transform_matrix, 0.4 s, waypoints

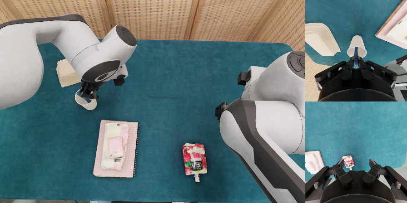R 369 -285 225, 0 0 -100, -15 -99 0, 85. L 493 225 125, -15 55 -82, -94 -34 -6, 10. Camera 172 -29 865, 37 0 -93, 3 -100 1
right matrix: 0.988 -0.155 -0.002 0.369 -0.155 -0.988 0.005 -0.285 -0.003 -0.004 -1.000 0.225; gripper: 0.085
left matrix: 0.308 -0.939 -0.151 0.493 -0.761 -0.339 0.554 0.225 -0.571 -0.056 -0.819 0.125; gripper: 0.010

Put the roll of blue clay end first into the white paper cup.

right matrix: 0.988 -0.155 -0.004 0.369 -0.155 -0.988 0.004 -0.285 -0.004 -0.003 -1.000 0.225
left matrix: 0.308 -0.940 -0.143 0.490 -0.762 -0.334 0.555 0.227 -0.570 -0.062 -0.820 0.125; gripper: 0.000
